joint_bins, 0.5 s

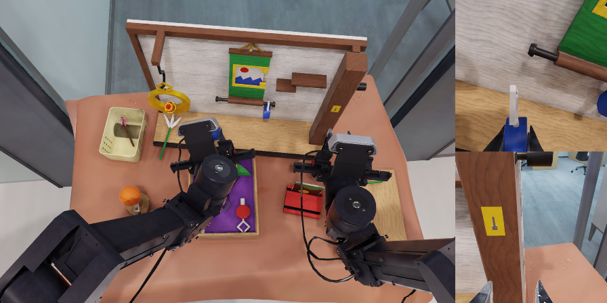R joints 25 105 25 73 33 4, 409 -220 150, 98 -14 -14, -15 -99 0, 32. L joints -42 121 60 34 -34 -34, 446 15 94, 90 -10 -42, 3 -96 28, 14. Camera 126 -3 813, 37 0 -93, -3 -100 -1

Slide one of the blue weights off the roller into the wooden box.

128 128 128 128 128 128 96 120 105 156 1 147 59 0
